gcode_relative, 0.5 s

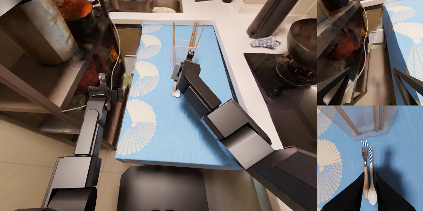R 657 -87 55, 53 1 -85, -24 -96 -16, 25. L 609 272 26, 85 9 -52, 1 -99 -14, 99. Base. Camera 218 26 540, 50 0 -86, 0 -100 0

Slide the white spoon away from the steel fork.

T1 G91 G1 X2.8 Y4.4 Z-5.4 A0.5 B-0.4 C2.0 S26.1
